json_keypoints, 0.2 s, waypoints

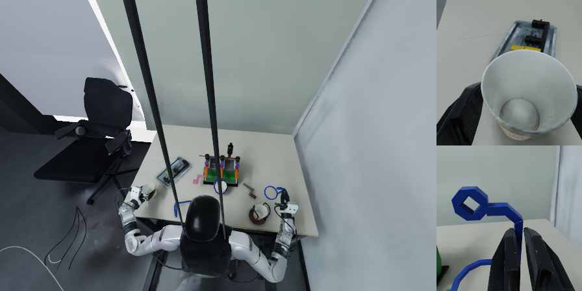R 265 -373 216, 98 -2 19, -1 -100 -5, 7. L 256 380 101, 90 -25 -36, -26 -97 2, 69. Camera -124 -46 1026, 63 4 -77, 9 -100 2
{"right": {"points": [147.3, -370.2, 193.3, 265.2, -359.6, 216.9, 264.8, -386.2, 215.5]}, "left": {"points": [148.3, 409.8, 144.4, 244.7, 337.0, 102.3, 267.8, 422.8, 100.5]}}

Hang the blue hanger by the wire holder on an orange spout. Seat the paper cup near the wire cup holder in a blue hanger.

{"right": {"points": [154.5, -323.5, 220.0, 270.8, -298.1, 237.8, 273.8, -317.7, 235.4]}, "left": {"points": [148.1, 409.7, 144.5, 244.7, 337.4, 102.4, 267.5, 422.3, 100.7]}}
